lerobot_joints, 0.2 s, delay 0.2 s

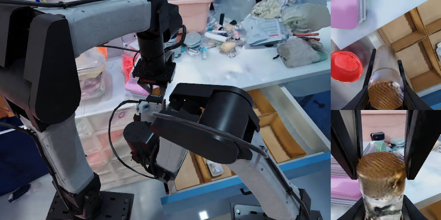R joints 69 130 47 78 74 5, 297 84 74, 100 -10 -3, -10 -100 0, 33. L joints -26 104 87 -73 1 -16, 301 84 123, 0 -1 -100, -16 -99 1, 34. Camera -89 2 567, 59 9 -80, 10 -99 -5
{"right_j1.pos": 68.6, "right_j2.pos": 130.3, "right_j3.pos": 47.3, "right_j4.pos": 77.7, "right_j5.pos": 73.9, "right_j6.pos": 5.1, "right_grip.pos": 33, "left_j1.pos": -25.6, "left_j2.pos": 103.7, "left_j3.pos": 86.8, "left_j4.pos": -73.1, "left_j5.pos": 0.5, "left_j6.pos": -16.4, "left_grip.pos": 34}

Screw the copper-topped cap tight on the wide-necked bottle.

{"right_j1.pos": 68.8, "right_j2.pos": 129.0, "right_j3.pos": 47.6, "right_j4.pos": 76.6, "right_j5.pos": 74.0, "right_j6.pos": 6.4, "right_grip.pos": 21, "left_j1.pos": -25.2, "left_j2.pos": 103.7, "left_j3.pos": 87.2, "left_j4.pos": -72.2, "left_j5.pos": 0.0, "left_j6.pos": 16.7, "left_grip.pos": 23}
